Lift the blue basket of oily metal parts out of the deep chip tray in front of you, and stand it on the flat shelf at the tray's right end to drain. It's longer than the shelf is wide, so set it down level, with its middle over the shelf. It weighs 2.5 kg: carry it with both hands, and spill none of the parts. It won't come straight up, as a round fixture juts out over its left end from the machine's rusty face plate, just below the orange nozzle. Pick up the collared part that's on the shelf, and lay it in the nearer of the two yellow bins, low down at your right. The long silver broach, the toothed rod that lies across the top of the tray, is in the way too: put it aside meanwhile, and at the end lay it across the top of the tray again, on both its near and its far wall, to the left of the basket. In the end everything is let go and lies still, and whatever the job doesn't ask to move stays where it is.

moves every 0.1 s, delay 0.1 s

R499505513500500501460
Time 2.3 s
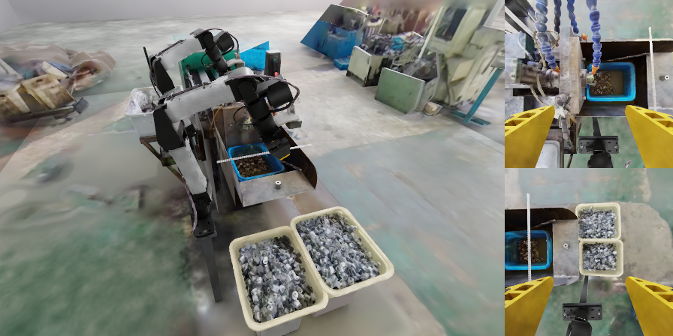C540 R522614410542590514530501405094 L478611540545588514532499405094

R499511525499500502460
R499518543499500502472
R500522553499503503490
R499527559499505504495
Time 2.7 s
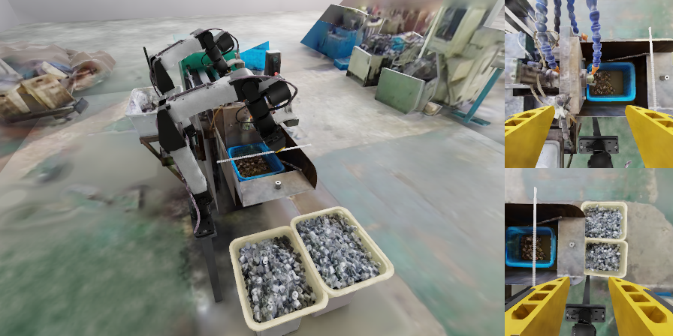C540 R521619423538591516537501407046 L478611540545588514532499405094

R500529560498507504500
R500529560498508504500
R500528561498508503500
R501528562499508503500
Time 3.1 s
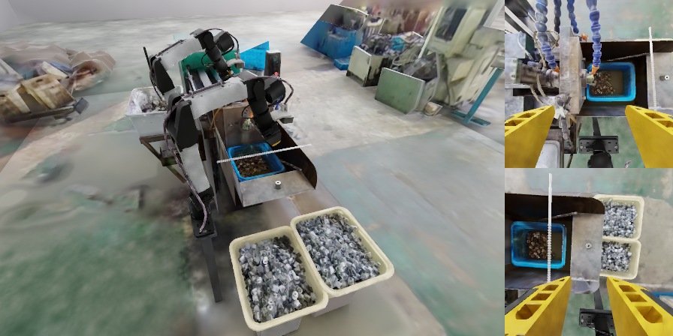C540 R519630446531594513538500408045 L478611540545588514532499405094

R502525564499507502500
R504523563501507500500
R506521564502506498500
R505528551502506498500
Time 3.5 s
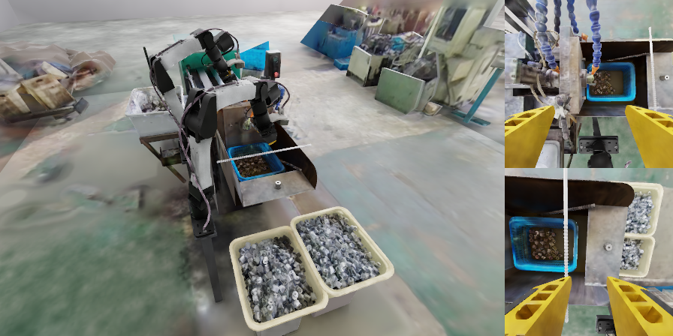C540 R517643467526596509537499407045 L478611540545588514532499405094

R505534541502505497500
R504531524502505497500
R500531511500504499500
R500521503499503500500
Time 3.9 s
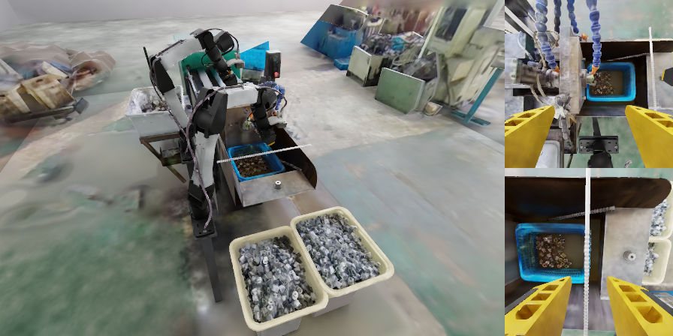C540 R518654477527596511534501406045 L478611540545588514532499405094

R500510501
R501503502
R501501503
R501501502
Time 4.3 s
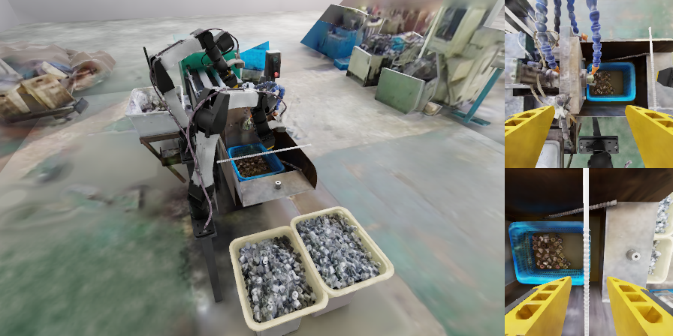C540 R518657477526596510533500406045 L478611540545588514532499405094

R501501502
hold
hold
R496510501
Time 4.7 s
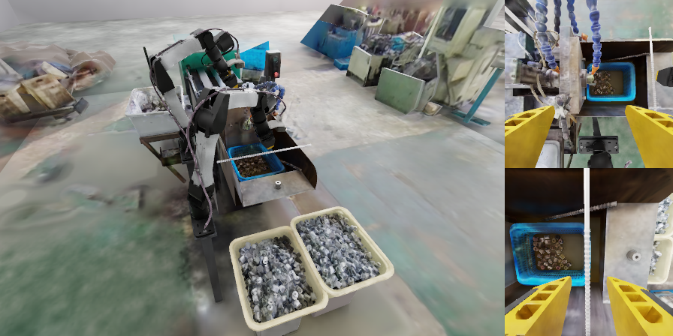C540 R518657478528596510533500406045 L478611540545588514532499405094

R491519501
R491528501
R496531501
R502526501
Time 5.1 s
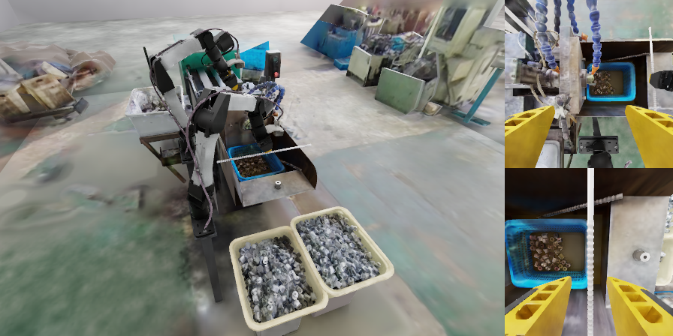C540 R516665479529595511533501406045 L478611540545588514532499405094

R503524499
R502513499499501500495
R502505498499501500495
R502500498500500500490
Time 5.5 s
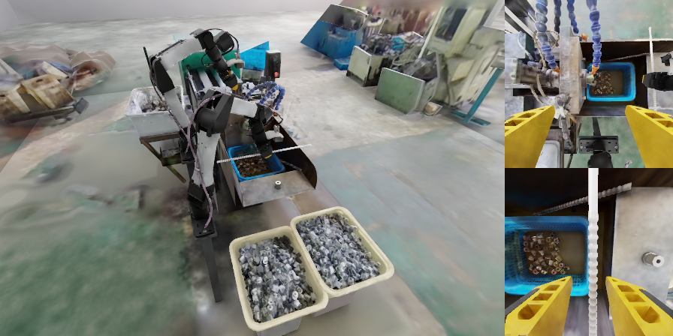C540 R516671479528596509533500405041 L478611540545588514532499405094

R502500499500500500490
R502500499500500500490
R502500499500500500490
R502500499500500500490
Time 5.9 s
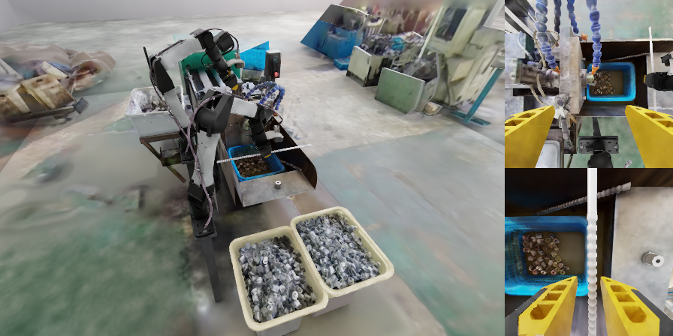C540 R517671479528596509533500405025 L478611540545588514532499405094

R502500499500500500490
R501500500500500500490
R500500500500500500492
R499500501500500500494
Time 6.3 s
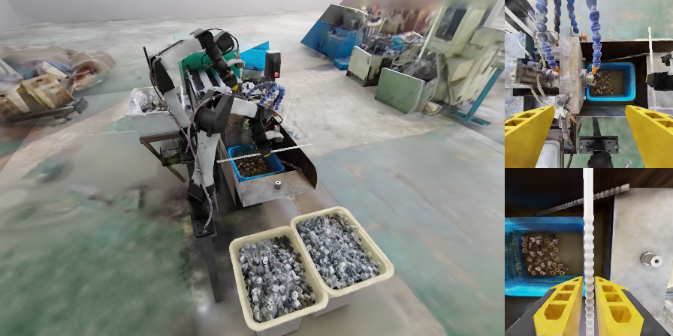C540 R517671479529595509532499405011 L478611540545588514532499405094

R499500501501500501495
R499500501501500501495
R500491500501500501495
R501482499501499501505
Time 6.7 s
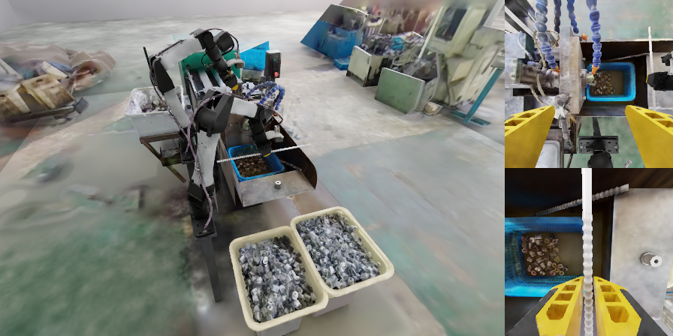C540 R517671479529595509532499405011 L478611540545588514532499405094

R504467491
R509451485
R518447471505500498500
R524445460507500495500
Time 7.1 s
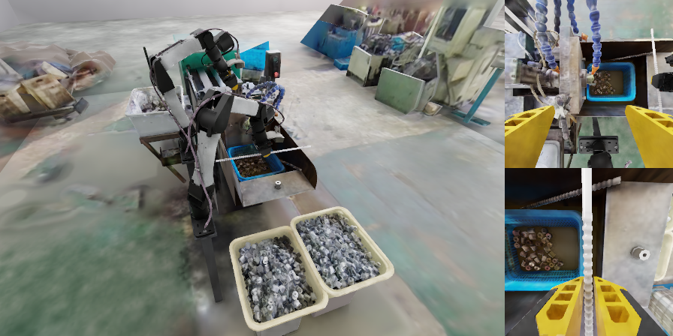C540 R517667471522597502532494405011 L478611540545588514532499405094

R526450454508499493500
R520461447506497495500
R512474454503495497500
R508480464502494498500
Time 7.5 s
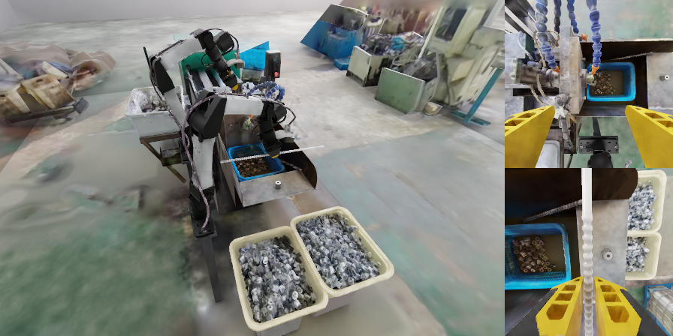C540 R526658454526596506528498404011 L478611540545588514532499405094

R503481482503494498500
R500482493504495497500
R498482499504496497500
R498482500504497497500
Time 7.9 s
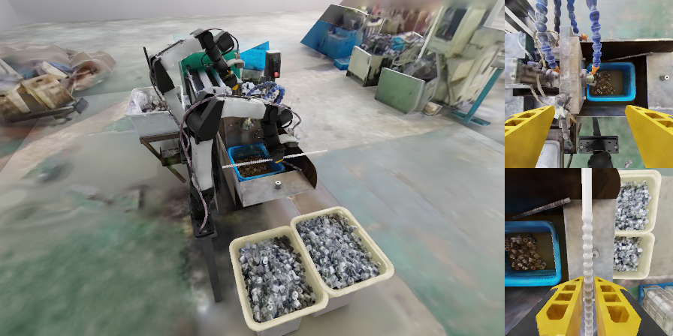C540 R527658450525597506531498405011 L478611540545588514532499405094

R500482500504498496500
R500482500504499496500
R500484500503499497500
R500490500
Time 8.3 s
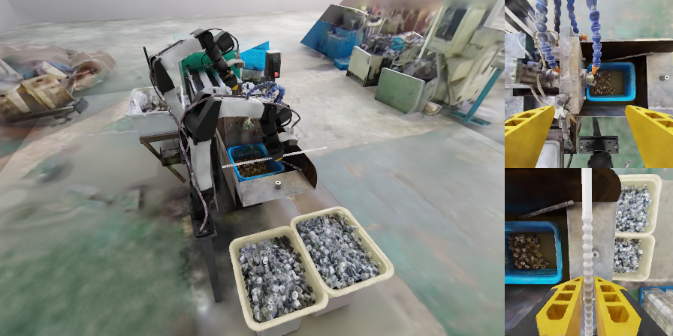C540 R526654450527596509533499405011 L478611540545588514532499405094

R501496500
R502497501
R502497502
R502497502
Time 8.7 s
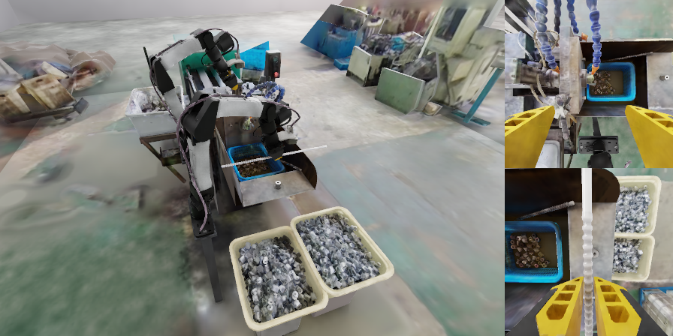C540 R526654449527596509533500406011 L478611540545588514532499405094

R502497502
R502497502
R502497502
R502497502
R502497502
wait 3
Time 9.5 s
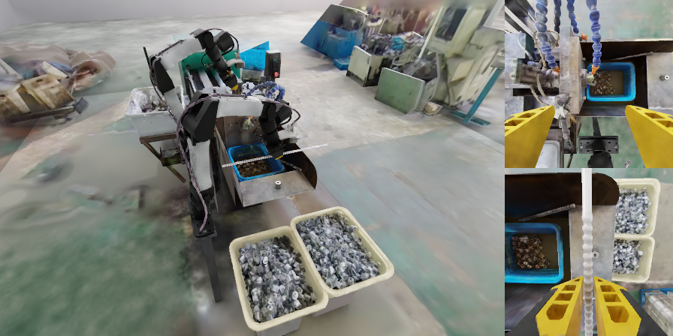C540 R527653450528596510533500406011 L478611540545588514532499405094

hold
R502503486
R505505473
R507508451
R506514437499500501500
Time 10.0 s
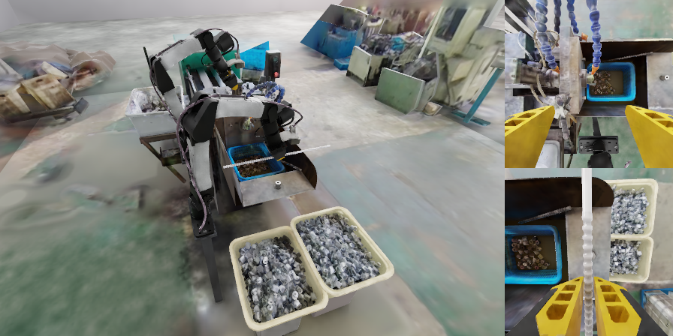C540 R530652443529595510530501405011 L478611540545588514532499405094

R504520427498498502500
R504523426498496502500
R502529427499495503500
R501534430500493503500
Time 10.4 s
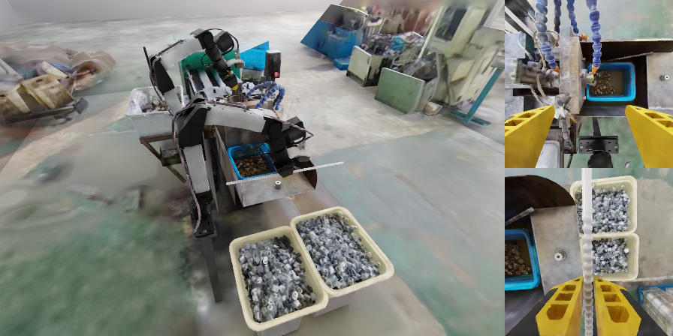C540 R535656416531595507524500403011 L478611540545588514532499405094

R498542434500492503500
R497549438500492503500
R494561445501491505500
R491571450502492507500
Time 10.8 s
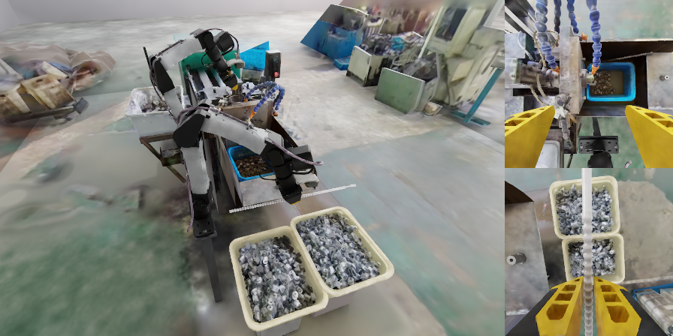C540 R540665391535593505523497403011 L478611540545588514532499405094

R487579458503492508500
R485582463503492507500
R483586471504493506500
R480588477505493506500
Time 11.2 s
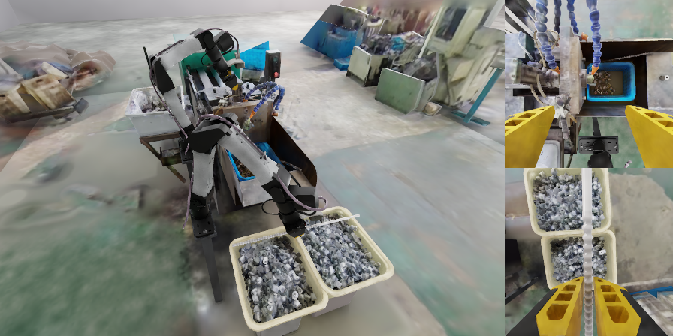C540 R541687373535594504524496403011 L478611540545588514532499405094

R477590483506494506500
R476590486506494506500
R475589488506495505500
R476588490506495505500
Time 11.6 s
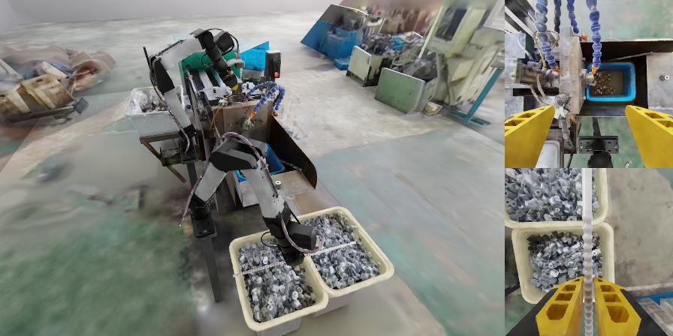C540 R540713362534594505526496403011 L478611540545588514532499405094

R480581491506496504500
R487574490505496502500
R493566491504496500500
R494563494504496500500
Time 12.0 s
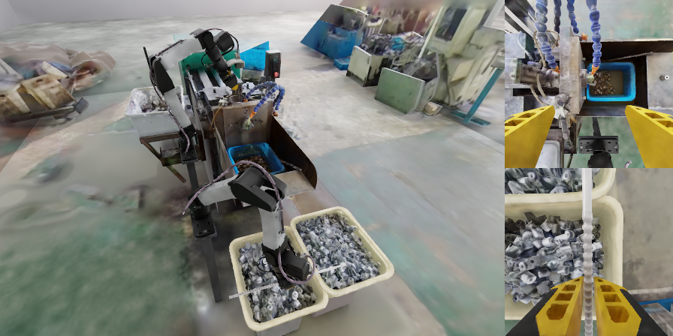C540 R537737355532595507527498404011 L478611540545588514532499405094

R492560499505497501500
R491557502505497502500
R490547505505498502500
R490537507505498501500
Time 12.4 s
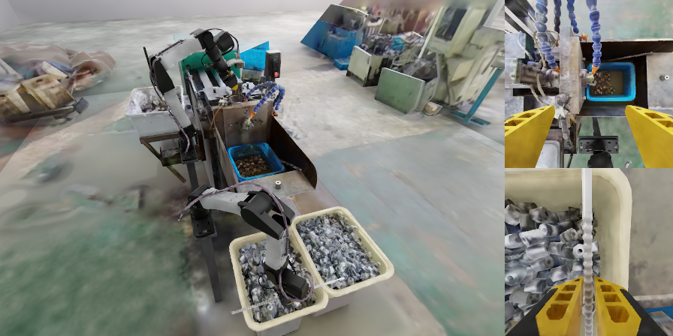C540 R538754351531595507528498404011 L478611540545588514532499405094

R490524509505498501500
R490516511505498500500
R489512513505498501500
R488512514505499501500
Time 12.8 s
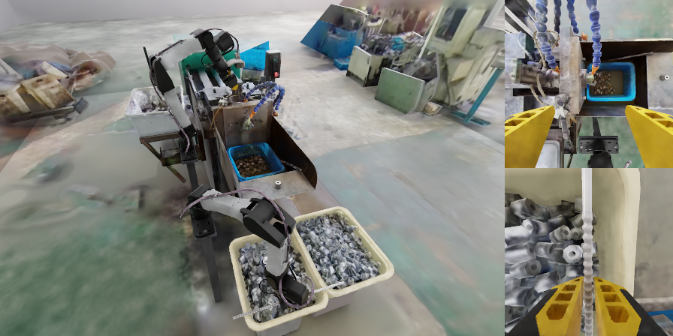C540 R539757350532594507529498404011 L478611540545588514532499405094

R487512514505499501500
R486512515505499502500
R486511514505499502500
R488507510504499502500
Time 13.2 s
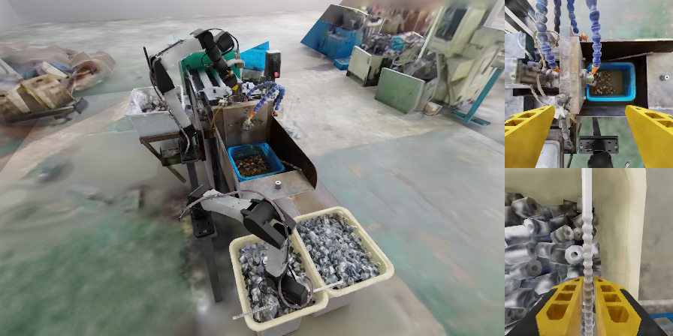C540 R539758351532594509530499404011 L478611540545588514532499405094

R489506509503500502500
R490505508503500502500
R492504507
R494503505
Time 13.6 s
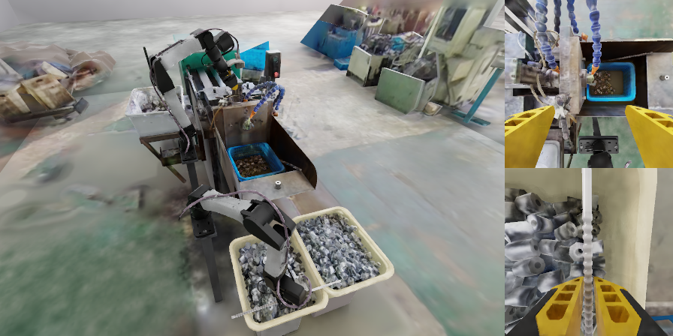C540 R537759352532594511530501405011 L478611540545588514532499405094

R495503505
R495503504
R495503504
R496503504
R496503504
R496503503
R496503503
R497502502500501501538
R497502502500501501538
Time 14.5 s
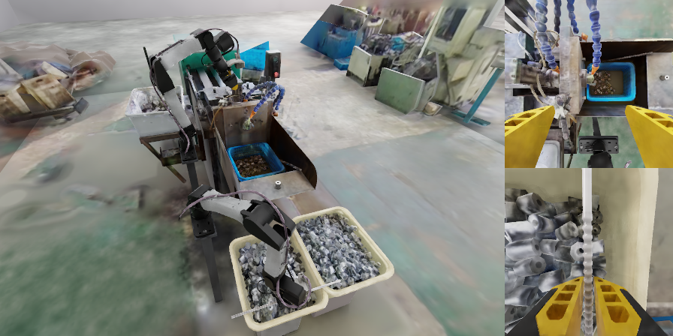C540 R536759353532594512530502405028 L478611540545588514532499405094

R501500499500500500520
R503498496
R508484492
R511472490
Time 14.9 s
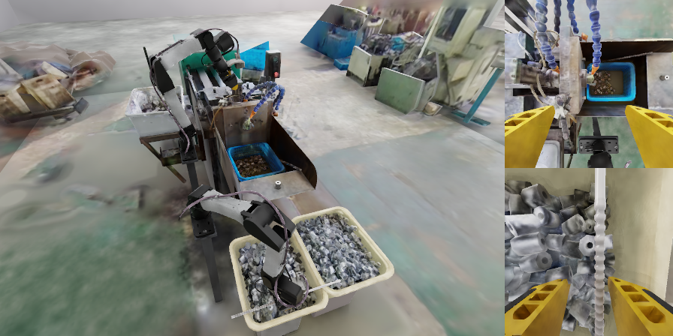C540 R535760354530594513530504405048 L478611540545588514532499405094

R513450491497500499508
R521430489495500496508
R525414496493500494500
R524410508492499494500
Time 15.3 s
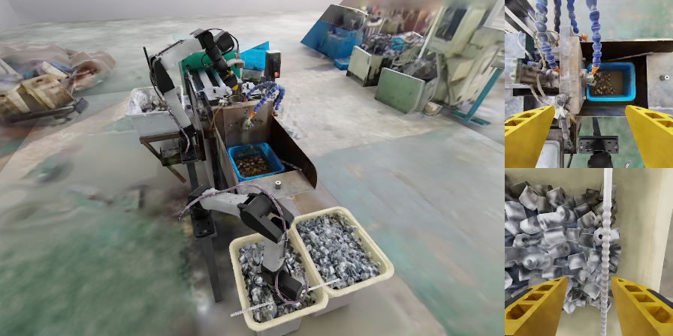C540 R532746356526595516529508405055 L478611540545588514532499405094

R517411522493498496500
R512415527494499498500
R510417526494500497500
R511416525493500496500
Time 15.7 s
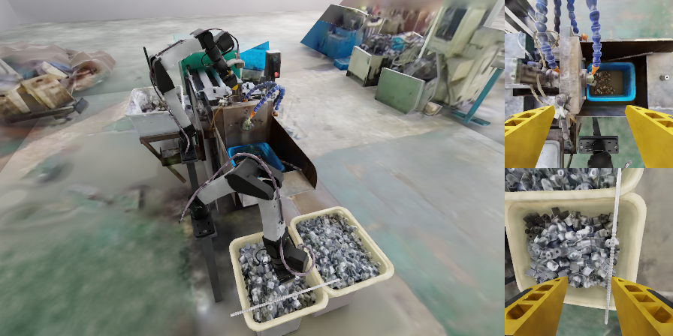C540 R532721369522596517533509406055 L478611540545588514532499405094

R511417527493500496500
R510419530493501496500
R509423536493501496500
R507427541493501496500
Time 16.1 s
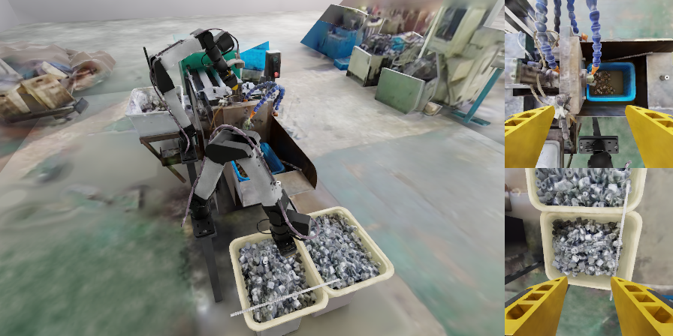C540 R531698382519597515536508407055 L478611540544588514532499405094

R508431547494501496500
R511433549494502495500
R517435553494503493500
R520437557494503492500
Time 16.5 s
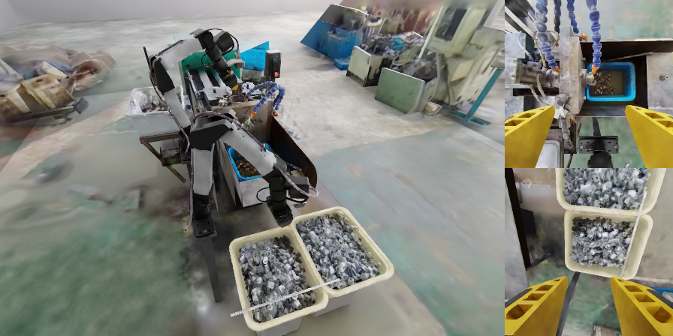C540 R527681401511599513541508409055 L478611540544588514532499405094

R518443563495504492500
R517448566496504492500
R516456569497505492500
R516464571498505492500
